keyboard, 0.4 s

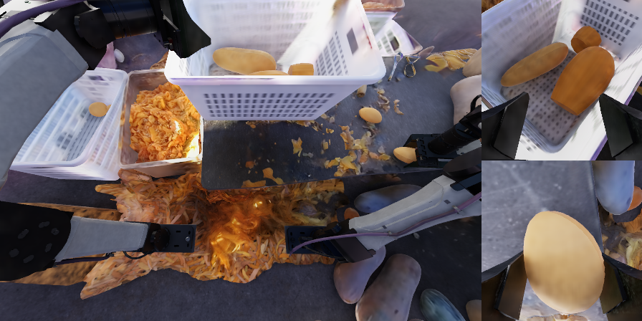R 640 560 204, 32 95 -8, -20 -1 -98, 71. L -103 236 393, 77 22 60, 62 -2 -79, 86. Camera 564, 0 95 32, 100 0 0

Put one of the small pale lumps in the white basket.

R> a19 r56 w10 i2 q3 l2 x7
